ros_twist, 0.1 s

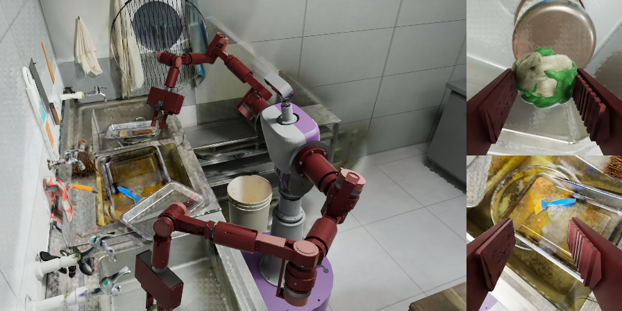R 535 -326 203, 46 35 -82, 62 -78 1, 41. L 696 448 26, 22 10 -97, -44 90 0, 42. Base. Camera 677 1072 970, -28 -78 -56, -94 34 0

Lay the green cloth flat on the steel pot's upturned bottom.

right_twist: {linear: {x: 0.000, y: 0.000, z: 0.000}, angular: {x: 0.00, y: 0.00, z: 0.00}}
right_gripper: {position: 0.040}
left_twist: {linear: {x: 0.019, y: 0.029, z: -0.001}, angular: {x: -0.01, y: -0.01, z: 0.06}}
left_gripper: {position: 0.036}
cmd_vel: {linear: {x: 0.000, y: 0.000}, angular: {z: 0.00}}
